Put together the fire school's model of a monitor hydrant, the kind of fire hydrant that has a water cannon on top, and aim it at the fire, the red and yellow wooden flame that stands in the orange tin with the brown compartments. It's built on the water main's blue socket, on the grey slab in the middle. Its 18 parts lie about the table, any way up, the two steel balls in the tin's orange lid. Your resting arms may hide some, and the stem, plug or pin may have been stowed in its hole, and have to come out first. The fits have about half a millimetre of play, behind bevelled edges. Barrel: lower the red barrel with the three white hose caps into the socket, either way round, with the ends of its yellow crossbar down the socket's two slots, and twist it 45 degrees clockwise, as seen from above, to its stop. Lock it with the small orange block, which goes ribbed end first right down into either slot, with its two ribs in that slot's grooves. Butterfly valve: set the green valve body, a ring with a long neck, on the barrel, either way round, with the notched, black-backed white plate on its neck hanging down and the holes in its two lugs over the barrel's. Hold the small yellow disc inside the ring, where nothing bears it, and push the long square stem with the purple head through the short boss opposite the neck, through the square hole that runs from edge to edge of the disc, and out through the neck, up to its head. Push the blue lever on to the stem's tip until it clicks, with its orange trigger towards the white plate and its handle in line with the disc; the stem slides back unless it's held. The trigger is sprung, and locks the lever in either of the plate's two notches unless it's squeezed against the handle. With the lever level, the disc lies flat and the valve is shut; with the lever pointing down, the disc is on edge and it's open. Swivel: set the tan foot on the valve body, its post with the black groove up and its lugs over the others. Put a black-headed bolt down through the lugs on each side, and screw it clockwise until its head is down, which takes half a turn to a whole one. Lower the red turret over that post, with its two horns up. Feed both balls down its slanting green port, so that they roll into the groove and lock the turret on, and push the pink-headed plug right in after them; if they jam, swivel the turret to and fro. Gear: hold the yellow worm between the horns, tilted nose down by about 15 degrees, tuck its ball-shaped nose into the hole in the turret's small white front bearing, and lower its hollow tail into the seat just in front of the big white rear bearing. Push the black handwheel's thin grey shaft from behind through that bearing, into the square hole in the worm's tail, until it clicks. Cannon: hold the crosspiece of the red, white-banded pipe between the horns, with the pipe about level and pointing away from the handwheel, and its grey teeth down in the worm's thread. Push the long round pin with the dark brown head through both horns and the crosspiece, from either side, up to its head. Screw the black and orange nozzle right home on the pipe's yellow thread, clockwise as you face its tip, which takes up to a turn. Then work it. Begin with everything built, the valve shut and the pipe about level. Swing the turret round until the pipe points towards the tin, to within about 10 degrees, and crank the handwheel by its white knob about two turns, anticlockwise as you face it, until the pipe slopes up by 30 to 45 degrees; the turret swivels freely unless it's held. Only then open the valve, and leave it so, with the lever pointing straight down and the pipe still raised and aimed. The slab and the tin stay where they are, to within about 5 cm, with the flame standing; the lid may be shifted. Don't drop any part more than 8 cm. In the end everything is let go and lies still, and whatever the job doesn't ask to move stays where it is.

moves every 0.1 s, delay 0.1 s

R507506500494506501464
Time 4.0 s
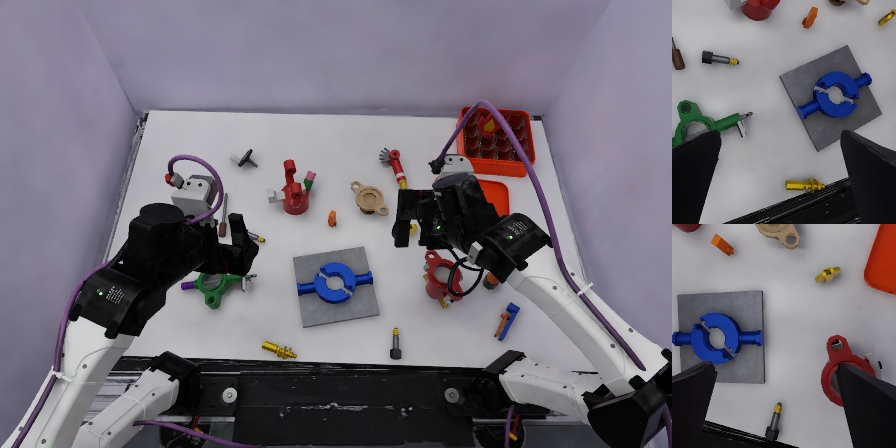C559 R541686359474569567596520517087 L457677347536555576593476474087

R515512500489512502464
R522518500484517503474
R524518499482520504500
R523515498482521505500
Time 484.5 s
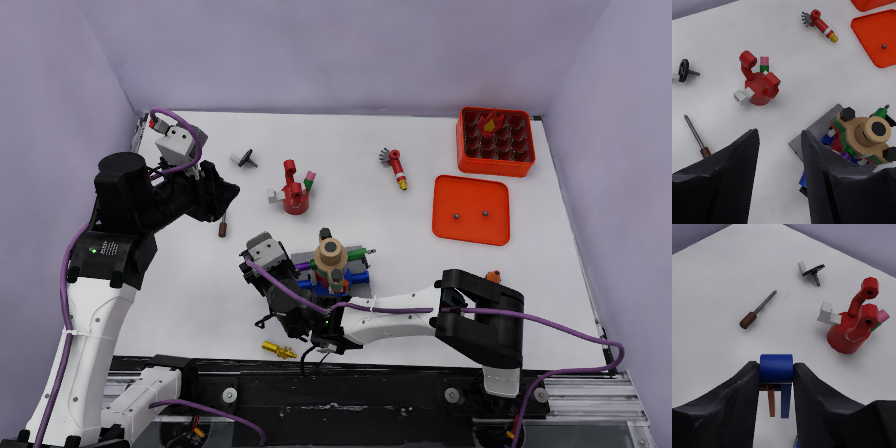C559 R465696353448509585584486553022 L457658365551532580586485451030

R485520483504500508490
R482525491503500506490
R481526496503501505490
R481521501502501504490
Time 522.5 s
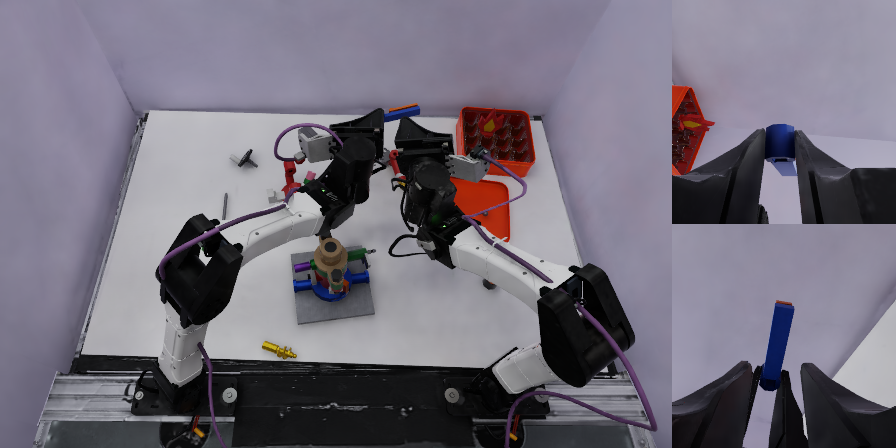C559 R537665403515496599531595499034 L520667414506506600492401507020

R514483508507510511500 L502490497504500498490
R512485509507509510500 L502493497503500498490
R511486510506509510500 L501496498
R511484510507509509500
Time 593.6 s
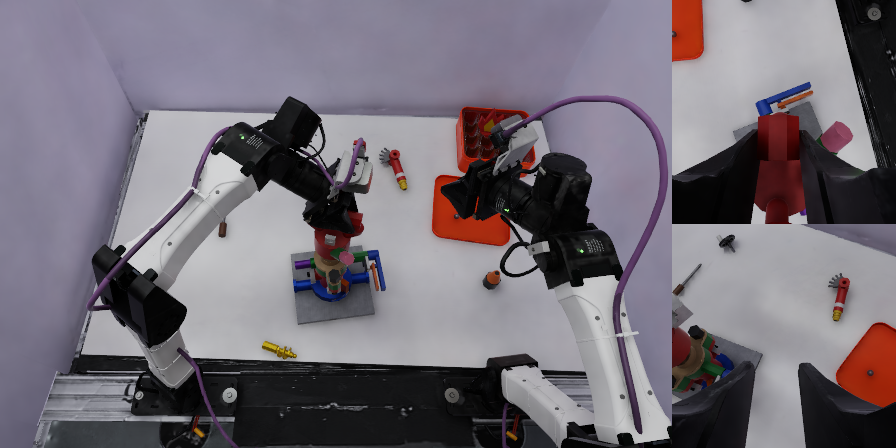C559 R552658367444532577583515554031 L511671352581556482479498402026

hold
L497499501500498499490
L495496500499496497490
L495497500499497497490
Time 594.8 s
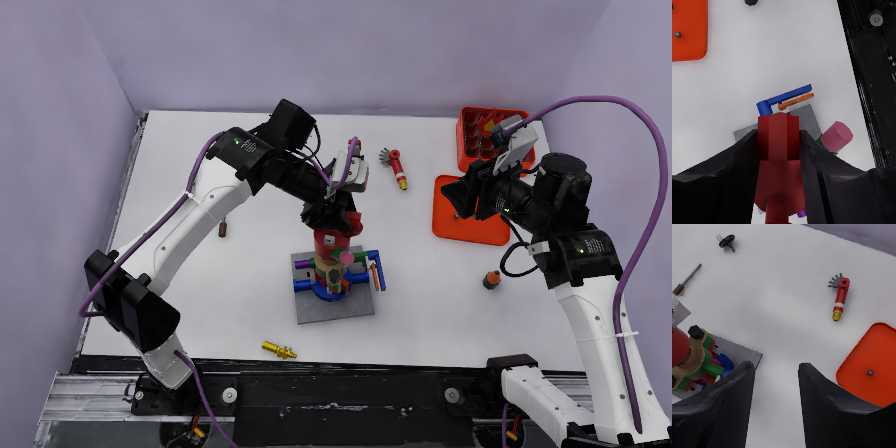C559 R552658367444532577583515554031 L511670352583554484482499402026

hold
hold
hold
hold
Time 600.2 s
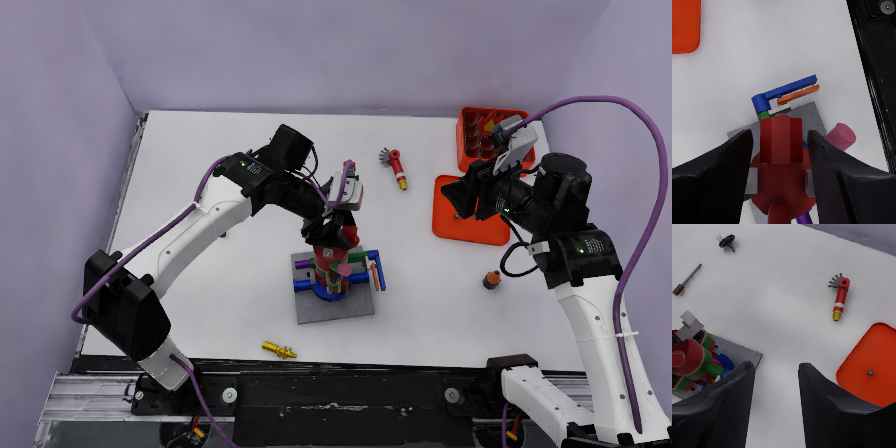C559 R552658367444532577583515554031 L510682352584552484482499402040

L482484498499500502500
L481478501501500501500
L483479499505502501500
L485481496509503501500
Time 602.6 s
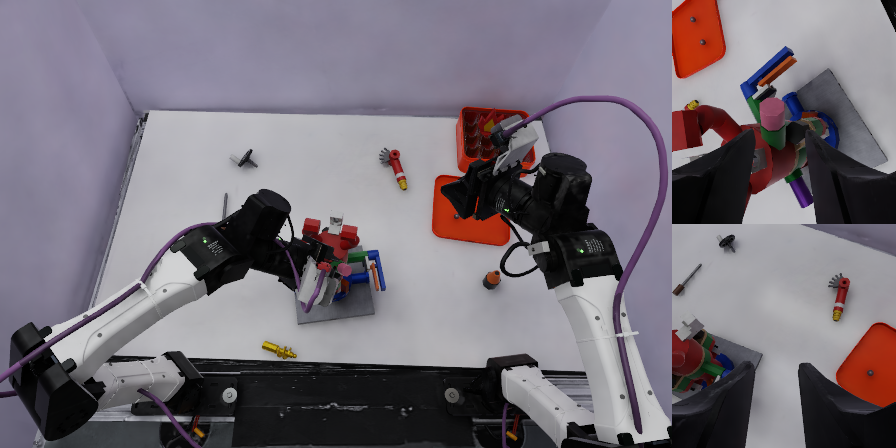C559 R552658367444532577583515554031 L502687336582557501468548418036

L499497505506498499500
L499498504505498499500
L499498504505498500500
L499498503505499500500
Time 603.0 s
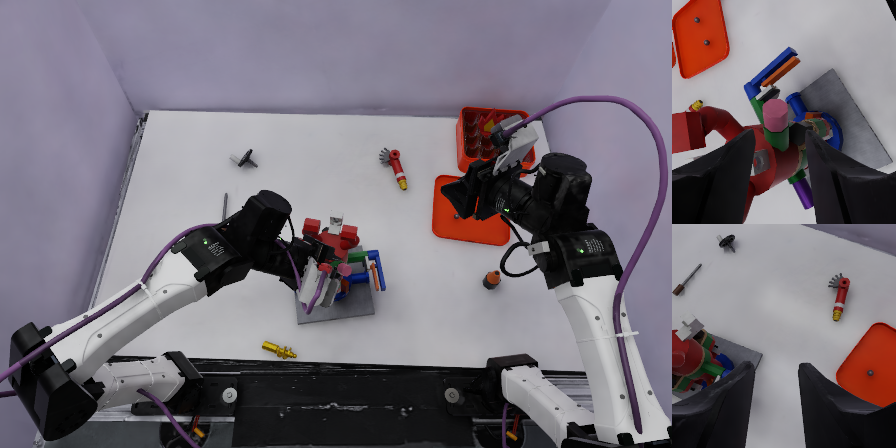C559 R552658367444532577583515554031 L503687336582557502468550419036

L499498502503499500500
L499499502
hold
hold
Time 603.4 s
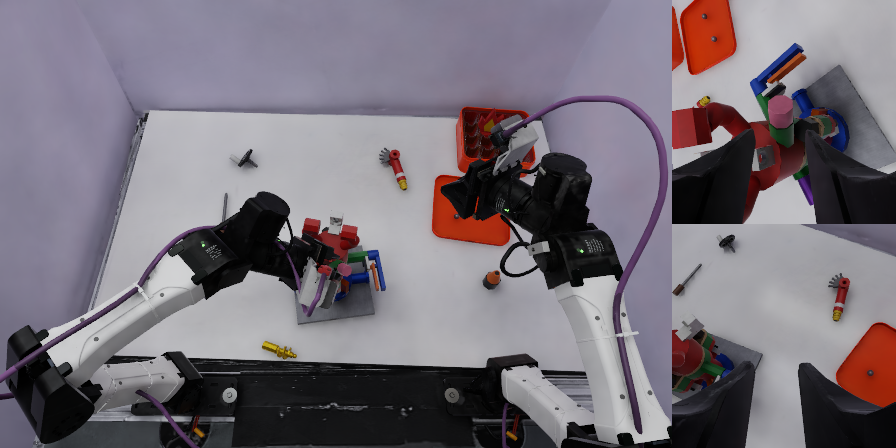C559 R552658367444532577583515554031 L502686337582556505469553421036

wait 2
L506503502501499499500
L511505504501499497500
L511505504501499497500
L511507505
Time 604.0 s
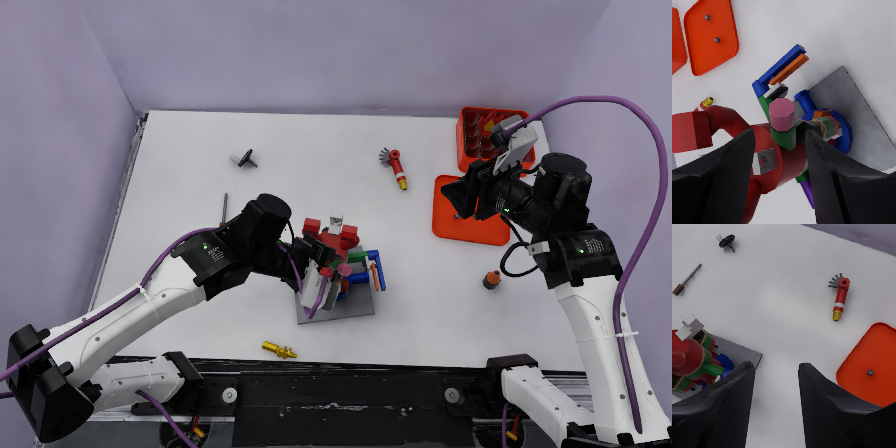C559 R552658367444532577583515554031 L503687337583556506469554422036

L510508505
L510510504
L508510503
L507509502497499501500
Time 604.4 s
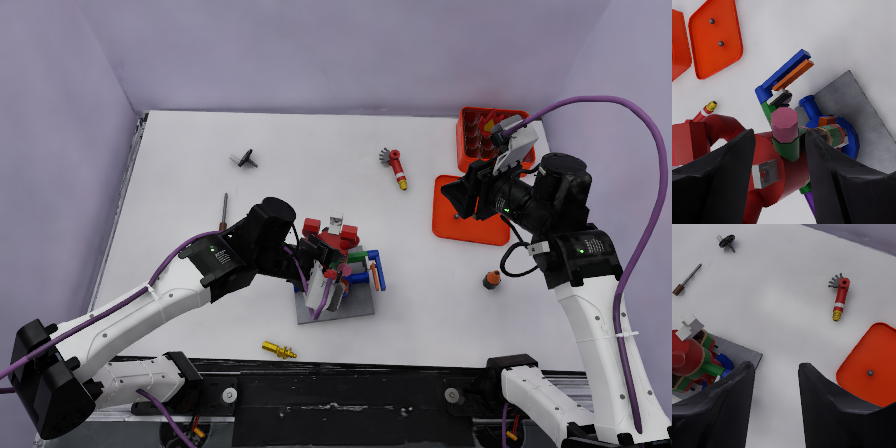C559 R552658367444532577583515554031 L506689338584554507470556423036

L506510502497499501500
L506512501496499502500
L506511500497499502500
L504508500497499501500
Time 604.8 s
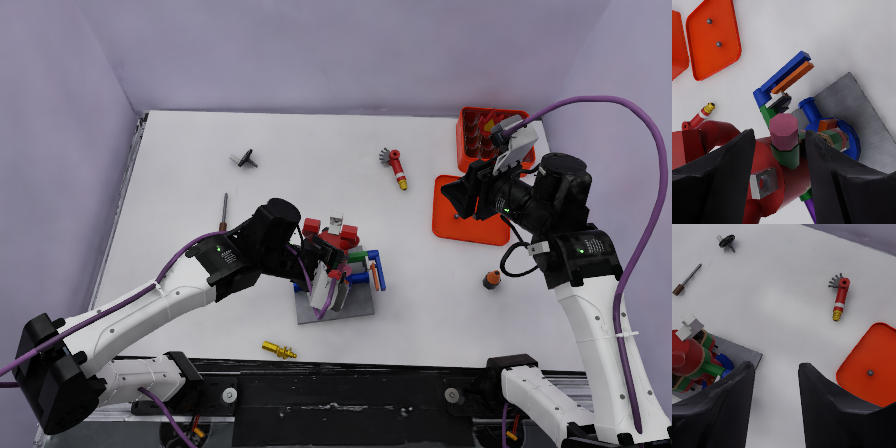C559 R552658367444532577583515554031 L507690339584554507470556423036

L503506500497499501500
L502505500497499501500
L502504500497499501500
L501504500497499501500
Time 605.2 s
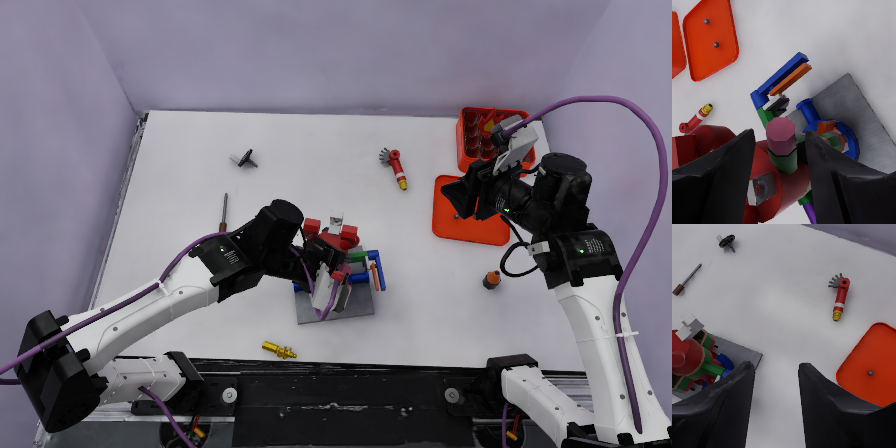C559 R552658367444532577583515554031 L508692338583555506470555422036

L501503501
hold
hold
hold
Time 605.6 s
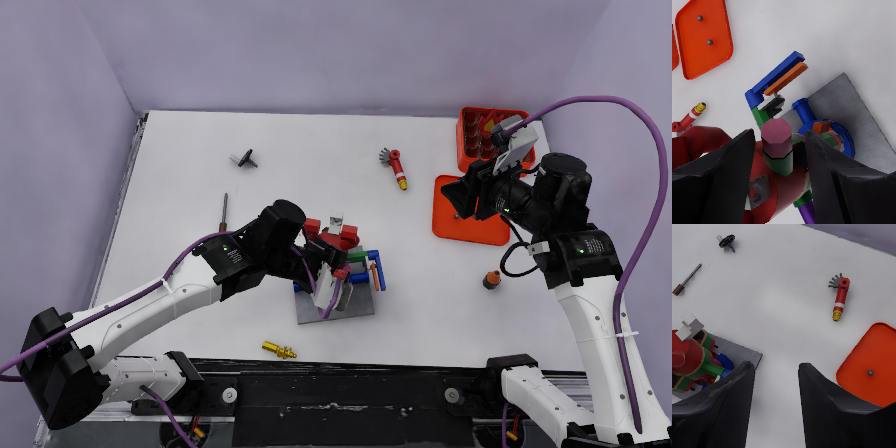C559 R552658367444532577583515554031 L508693339583556506470553421036

L501498500
L501498500
L501498500
L501497500
L501498500
L501498500
L501498500501500499464
L501498500501500499464
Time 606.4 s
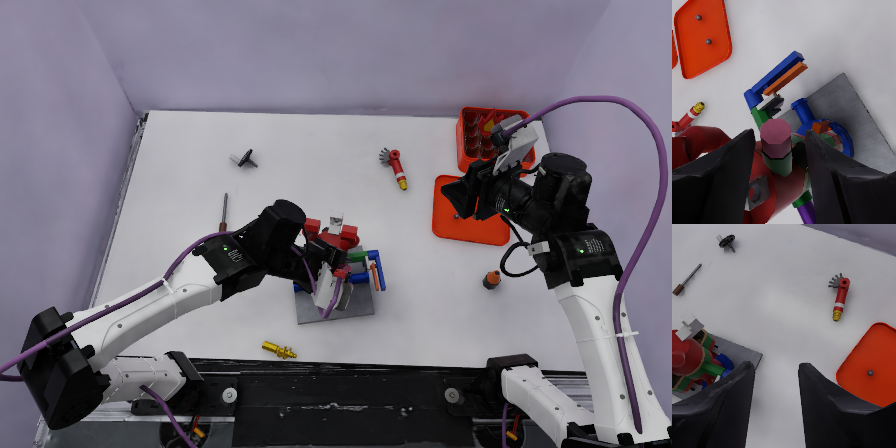C559 R552658367444532577583515554031 L508693339583556506470553420030

L500498500501500499478
L500499499500500500480
L500499499500500500480
L500499499500500500480
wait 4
L501496497
L503493493499498501490
L506489490
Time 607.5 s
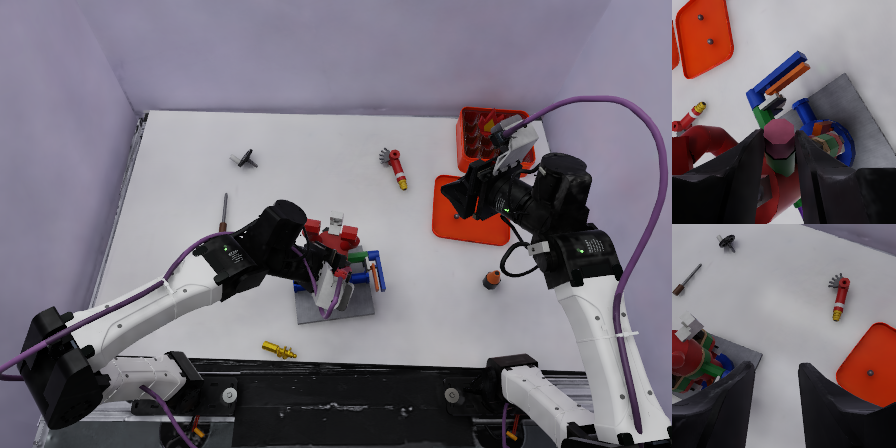C559 R552658367444532577583515554031 L508693339582556507470553420022

L507485487
L509482483
L511479479497503497490
L514477475497505496490
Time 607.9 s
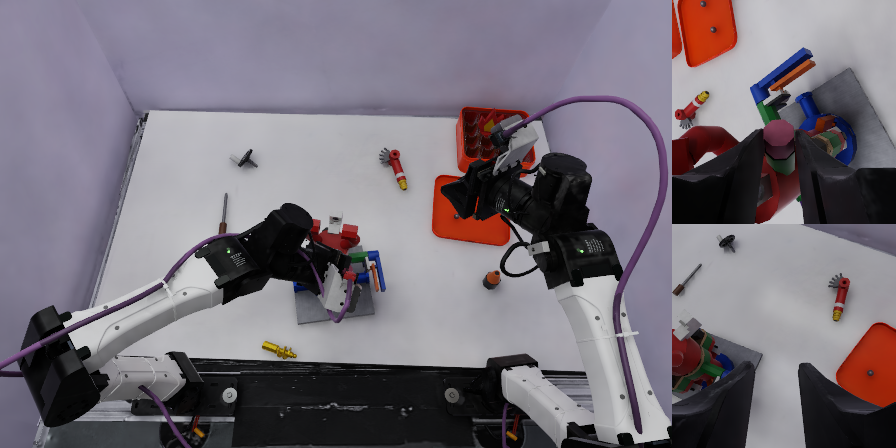C559 R552658367444532577583515554031 L509692339580559513473554420022

L517474471496507494490
L516476471496508494490
L515479472495509493490
L514481474495510493490
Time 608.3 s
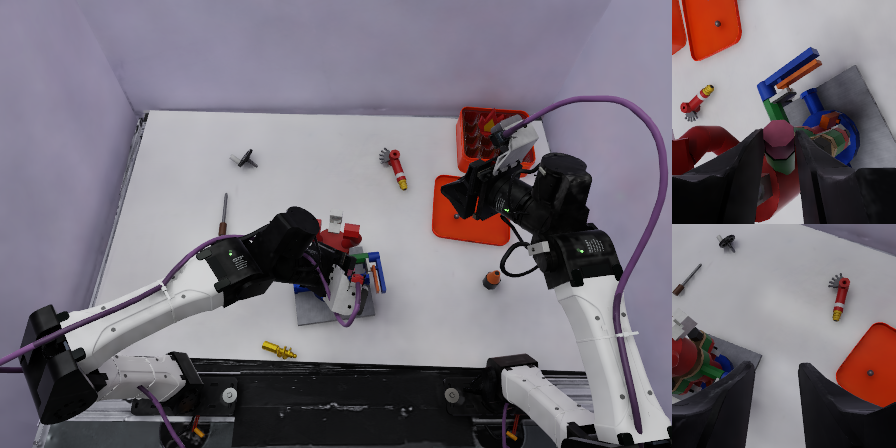C559 R552658367444532577583515554031 L510690338578561516474555421022

L513481476495510492490
L513481476495510492490
L513481476495510492490
L513481476495510492490
L513481476495510492490
L513481476495510492490
L513481476495510492490
L513481476495510492490
L513481476495510492490
L513481476495510492490
L500500500500500500490
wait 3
R491506495501493499500 L502500497499504497490
R483513490502485498500 L504500495499506495490
R473520484503478498500 L503502495499508493490
R468523480504474497500 L502505494498509492490
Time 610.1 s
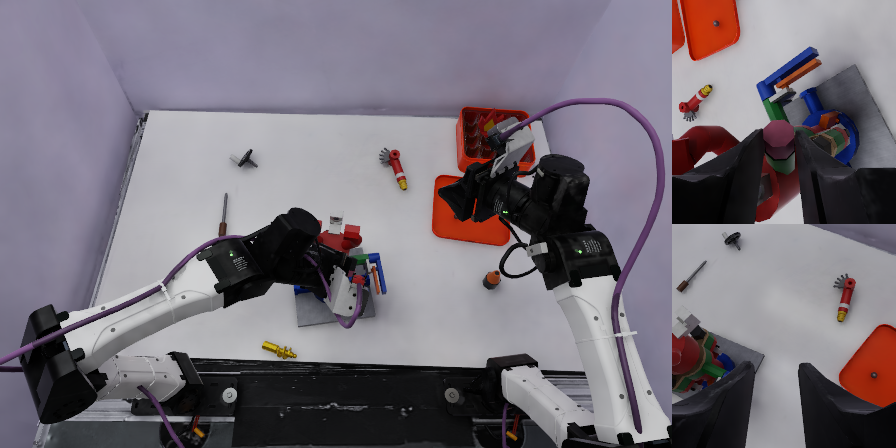C559 R550660365441532574580514558031 L510690338578561516474555420022

R464522478505472498500 L500507494498509492490
R463520477507471498500 L499505495498508492490
R462521478508471499500 L500501494499507494490
R462521478508472499500 L501501494499507495490
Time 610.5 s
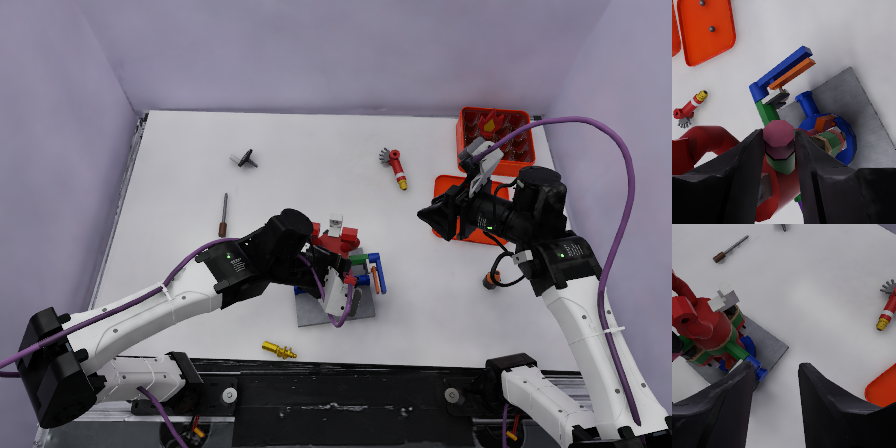C559 R542667361427532560566513574031 L509693338580559513473554420022

R461522478508472500500 L502501494499506497490
R461522480508472500500 L502500494499505497490
R472517487506480500500 L502500494499505497490
R475516490506482501500 L502500495499505497490
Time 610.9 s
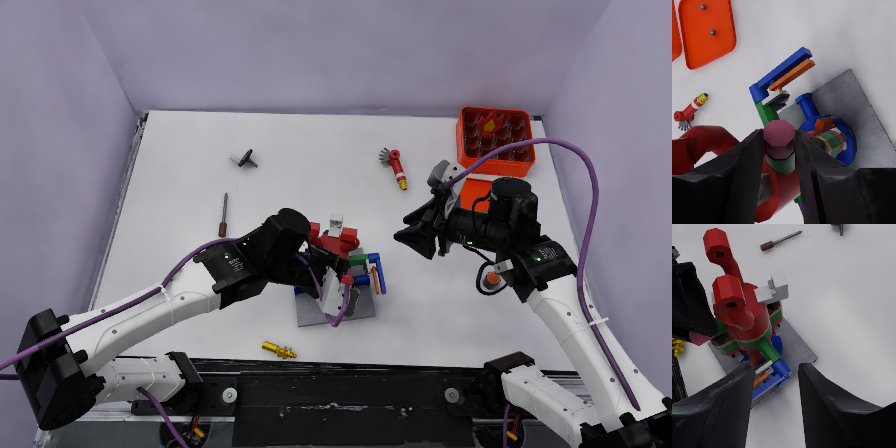C559 R530674354413530540544508589031 L509693338581557512473554420022

R477514491506484501500 L502500495499505497490
R476516491505484501500 L502500495499505497490
R479516492503486501500 L502500495499505497490
R483513494503489501500 L502500495499505497490
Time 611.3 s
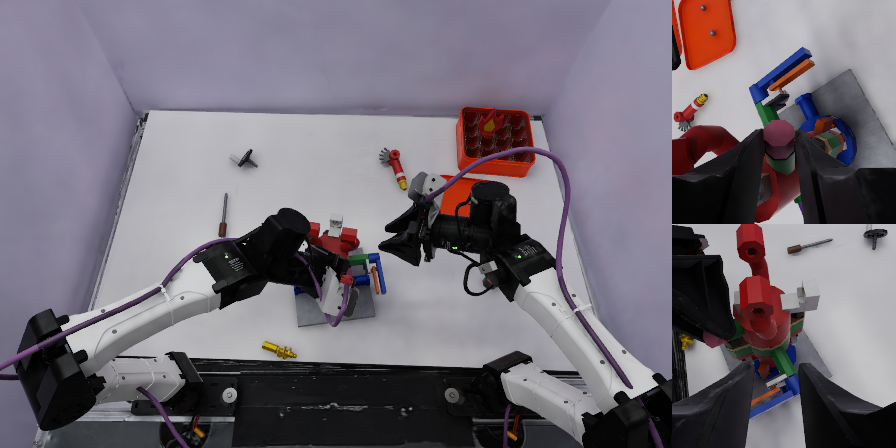C559 R522679351407528526528504596031 L509693338581557511473554420022

R486511495503491501500 L502500495500504498490
R487509496502492501500 L502500495500503498490
R489510497501493500500 L502500496
R490511497501494500500 L502500497
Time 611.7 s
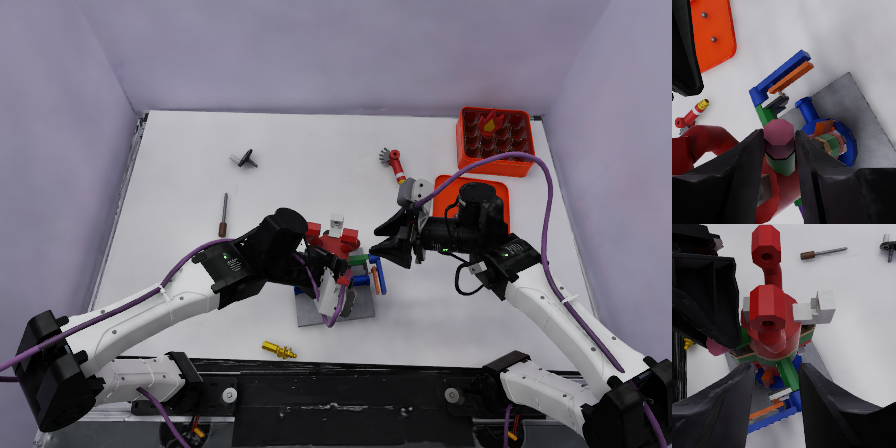C559 R518681351406526521522501598031 L509693337582556510472555421022

R490511496500494500500 L502500497
R490511495500494500500 L502500497
R493510496500495500500 L501500497
R495509496500496500500 L501500497
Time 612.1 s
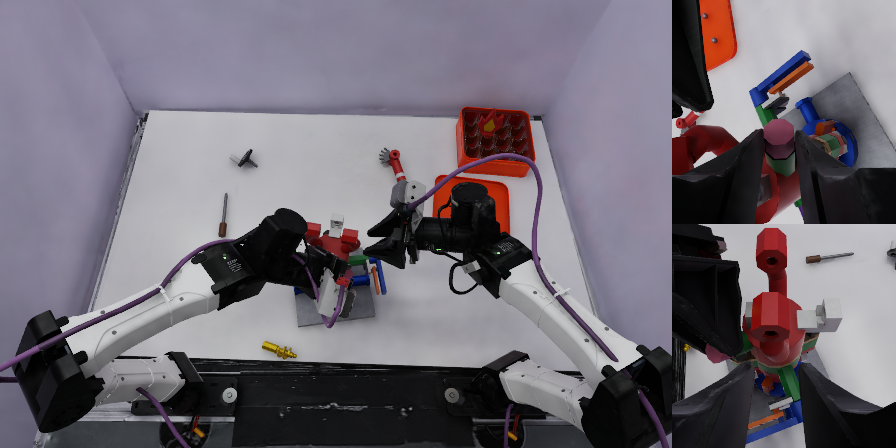C559 R516682351405525517518500598031 L509693337583555510472555421022

R498508496 L501500497
R498507496 L501500497
R498507496498498499500 L501499497
R499508496498498499500 L501499497
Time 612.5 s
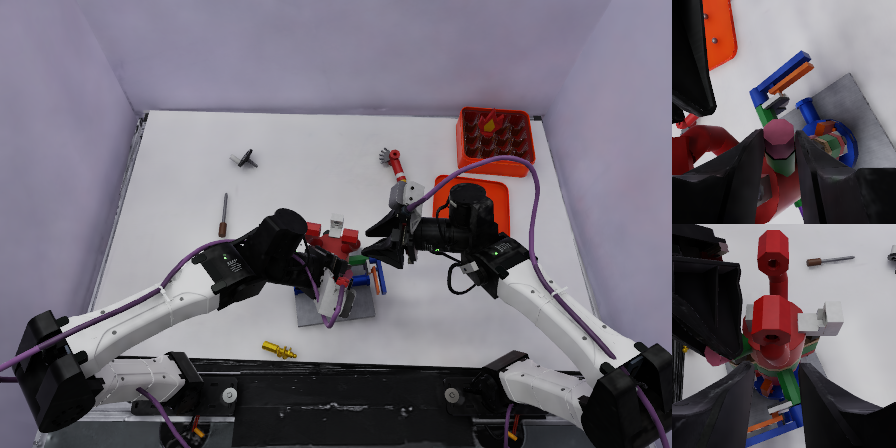C559 R515683351404524517517499599031 L509693337583555510472555421022

R499508496498498499500 L501500497
R500506497 L501499498
R500503499 L501500498
L501499498
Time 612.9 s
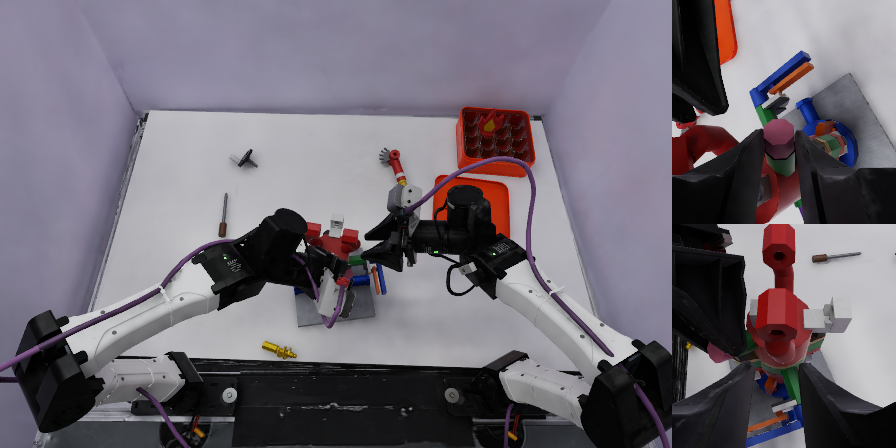C559 R515685350404525515515500599031 L509693337583555510472555421022

L501500498
L501500498
L501499498
L501500498
R496496502500502499508 L501500498
R492491504499503498508 L501500498
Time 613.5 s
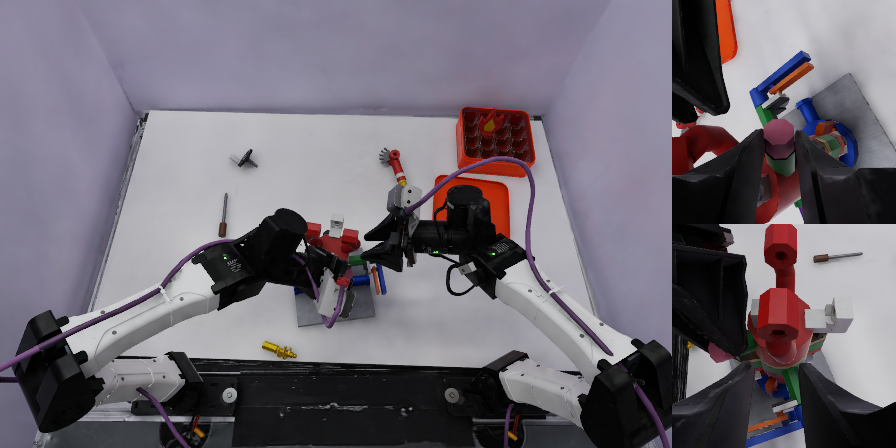C559 R514685350404525514515501599032 L509693337583555510472555421022

R488485506500503498506 L501500498
R486478510502505499500
R485477511503505500500
R485479511503505501500
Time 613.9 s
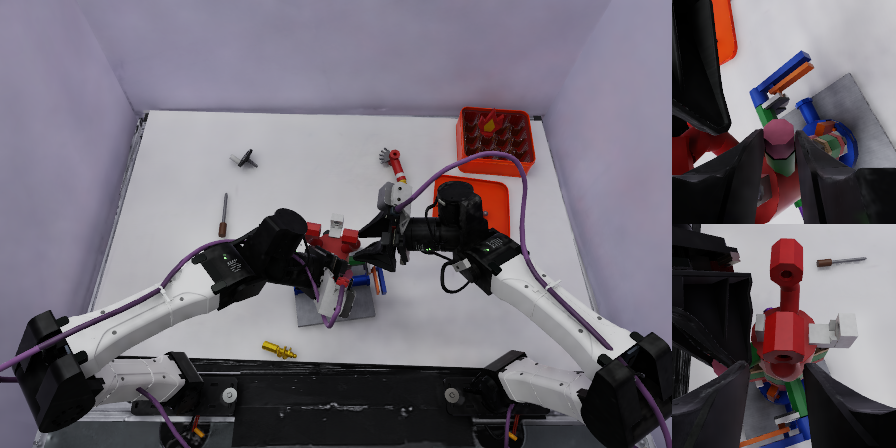C559 R510682349404526513513499599038 L509693337583555510472555421022

R488487510501505501500
R491493509500505501500
R493495508500504501500
R492494507500503501500
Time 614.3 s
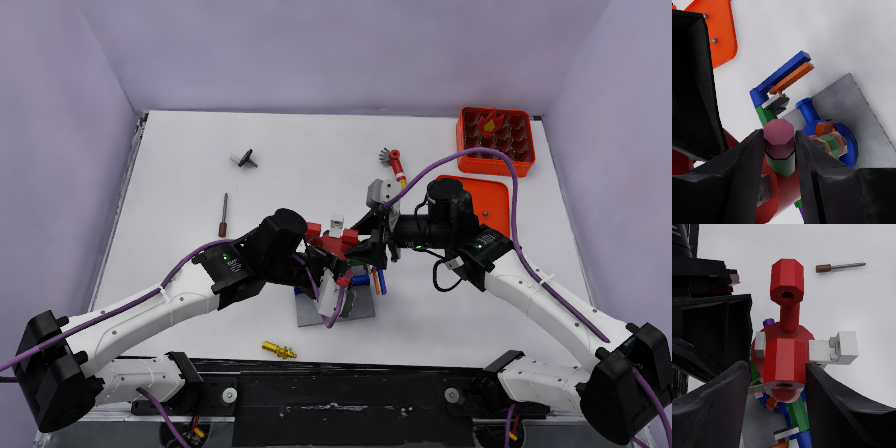C559 R507682350405527513513499599038 L509693337583555510472555421022

R494493507501503501500
R496491507501504501500
R498488506502504502500
R498487506502503502500
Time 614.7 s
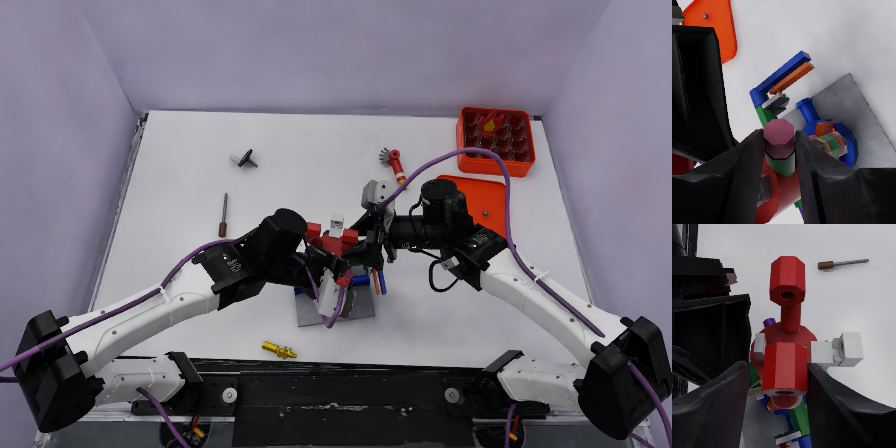C559 R506683350405529513513500599038 L509693337583555510472555421022

R498487506502503502500
R498487506502503502500
R499488506502503502500
R499491505501502502500
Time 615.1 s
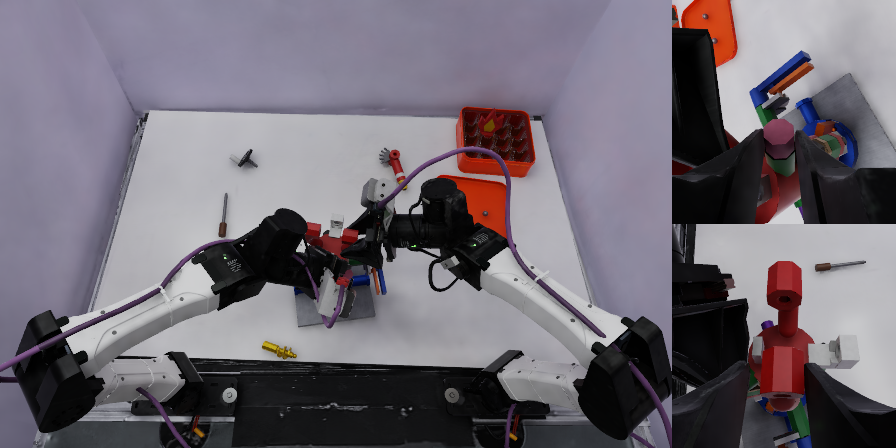C559 R505682351405528514515500599038 L509693337583555510472555421022

R500495503
R500497501
hold
hold
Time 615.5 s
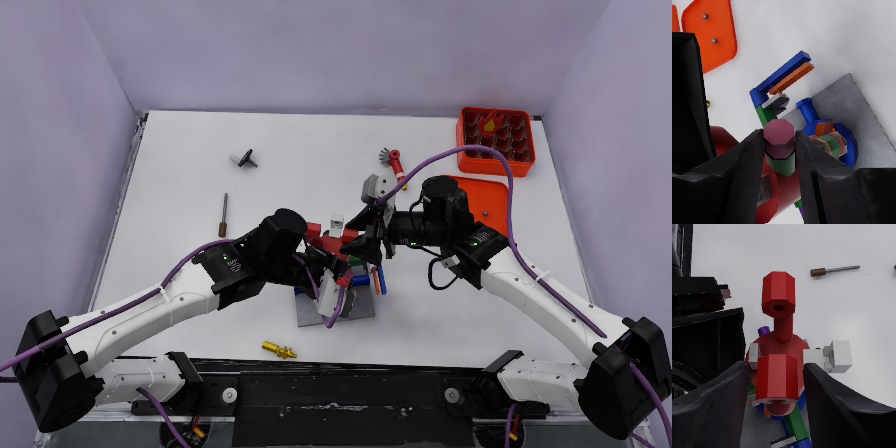C559 R505680351405527516516499599038 L509693337583555510472555421022

hold
R500500500501500500461
R501500500501500500461
R501500500501500500475
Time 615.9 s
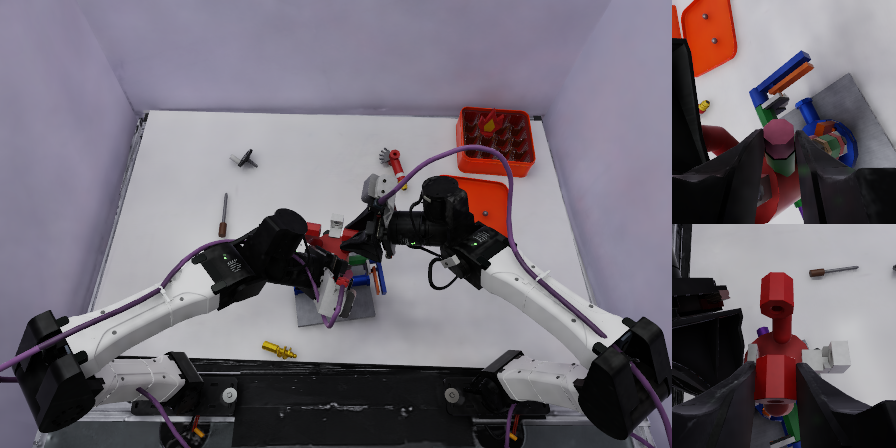C559 R505680352405527516516499599026 L509693337583555510472555421022

R500500500500500500475
R500500500500500500475
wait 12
R501502501
R501503502501501499490
R502504502 L502495500500500497490
R502505503 L504491502501498493490
R502506504500502498490 L504492499502498492490
R502507504500502498490 L504493497502498491490
R502508505500503498490 L504494494501500493490
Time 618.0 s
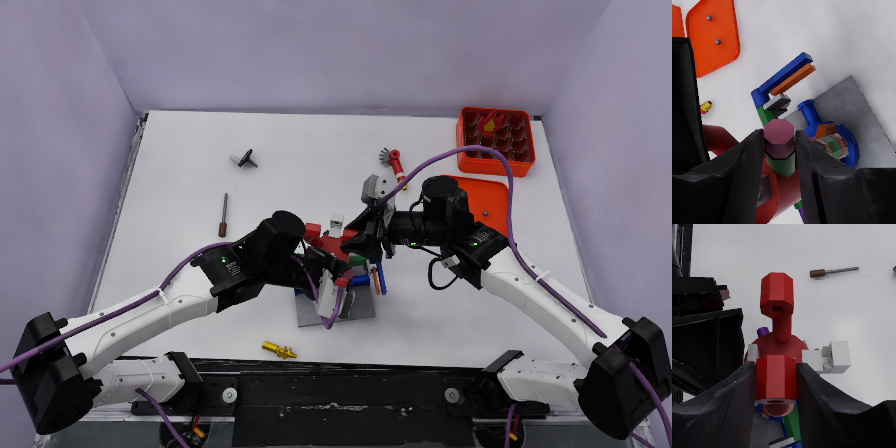C559 R505680351405527515516498599026 L509693337584553511475557422022

R503509505500503498490 L503495492500502496490
R503509506499504498490 L503495490498505500490
R503509506499504498490 L503496488496507502490
R503509506499503498490 L502496488495510504490
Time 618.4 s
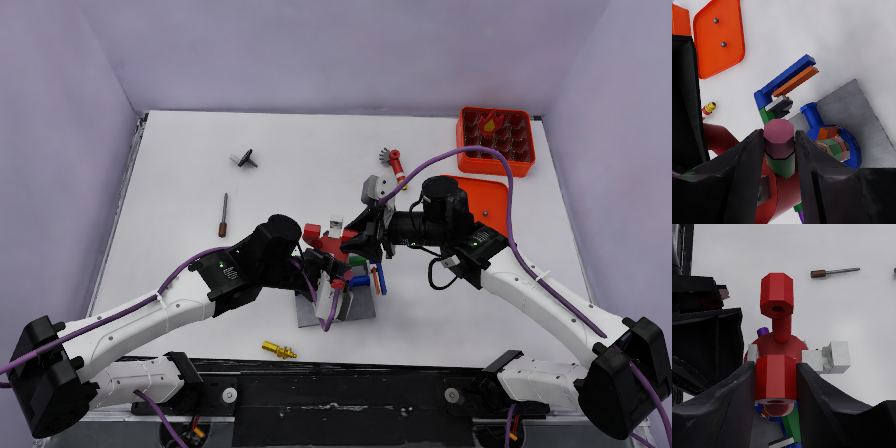C559 R505680351405527515515498599026 L509693337586550512477558422022

R503509506499503498490 L502496487493512507490
R503509505500503498490 L503494488492514508490
R502509504500502498490 L504493488492515507490
R501508503 L500498497494510508482
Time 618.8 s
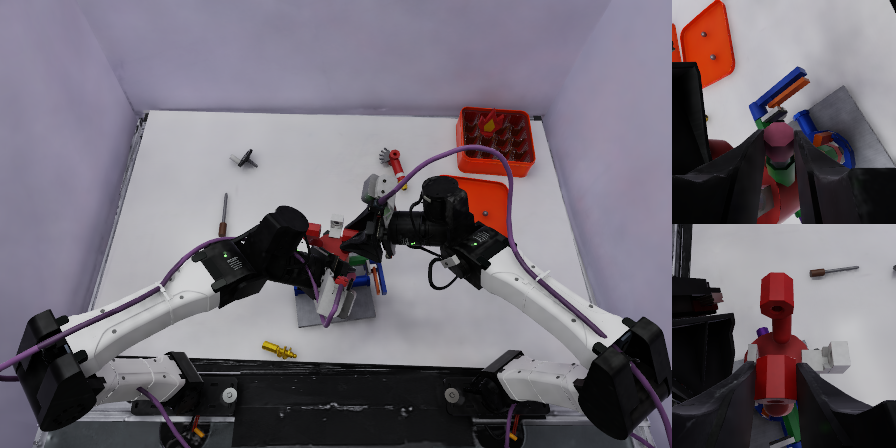C559 R505680352405527516516499599026 L511689333585552500468553421019

R502508503 L495508510498503510482
R501508502 L492511522502496510482
R500500500500500500490 L500500500500500500490
L500500500500500500490
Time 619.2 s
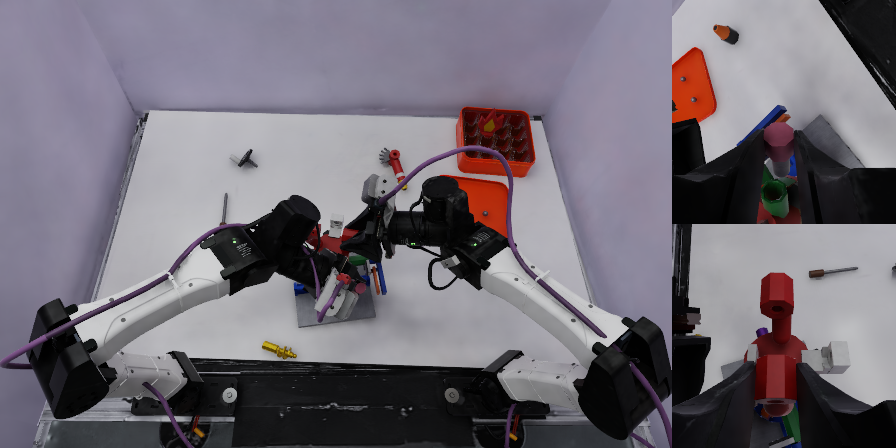C559 R505680352405526516516499599026 L515687327584551482456545423020

L499502504
L494506517504493503490
L492509526505489505490
L492510528506488506490
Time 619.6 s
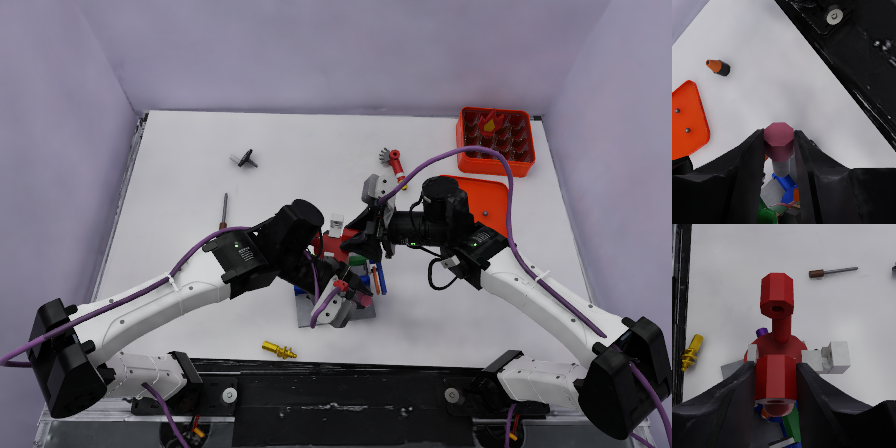C559 R505680352405526516516499599026 L517684321584546472451544425020

L491511529506488506490
L491511529507488506490
L492511528507488506490
L492511526507489506490
